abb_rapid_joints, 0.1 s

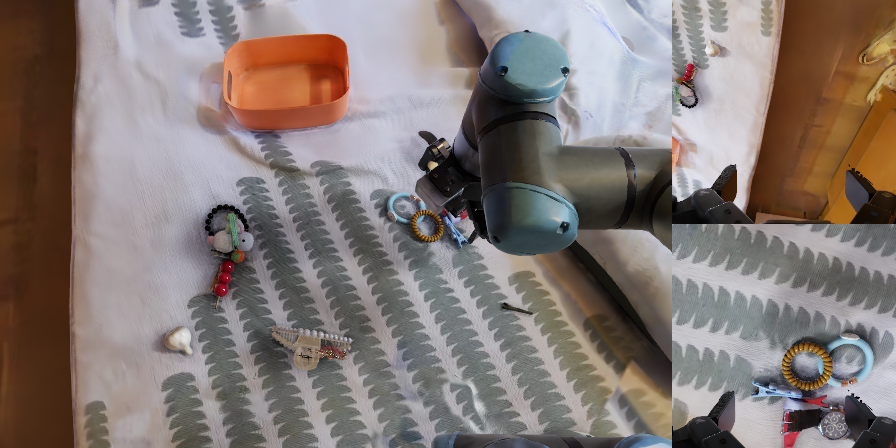R joints 66 -96 136 -132 -89 52, 385 -285 76, 2 1 -100, 97 24 3, 88. L joints 72 -126 111 -103 -82 -14, 375 321 430, 48 1 -88, 1 100 2, 88. Camera 144 3 760, 39 -17 -91, -39 -92 0
T_ROB_R: MoveAbsJ [65.6,-95.5,135.8,-131.6,-89.4,52.1], vmax, fine, tool0;
T_ROB_R: g_MoveTo 87.6;
T_ROB_L: MoveAbsJ [72.5,-126.0,111.1,-102.8,-81.7,-14.0], vmax, fine, tool0;
T_ROB_L: g_MoveTo 87.6;

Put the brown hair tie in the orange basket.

T_ROB_R: MoveAbsJ [66.5,-93.9,137.2,-133.6,-90.3,57.0], vmax, fine, tool0;
